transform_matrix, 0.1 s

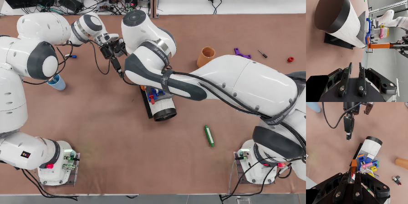R 321 61 292, 1 -2 -100, 68 -73 2, 13. L 403 187 158, -79 -47 -39, -34 -20 92, 25. Camera -87 14 1038, 35 0 -94, -1 -100 0
right matrix: 0.730 0.683 0.007 0.321 0.683 -0.730 -0.020 0.061 -0.008 0.019 -1.000 0.292; gripper: 0.013
left matrix: 0.510 -0.340 -0.790 0.403 -0.860 -0.198 -0.470 0.187 0.004 0.919 -0.393 0.158; gripper: 0.025

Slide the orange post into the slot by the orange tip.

right matrix: 0.730 0.682 0.042 0.331 0.683 -0.729 -0.048 0.063 -0.002 0.064 -0.998 0.290; gripper: 0.000
left matrix: 0.510 -0.341 -0.790 0.403 -0.860 -0.198 -0.470 0.187 0.004 0.919 -0.394 0.158
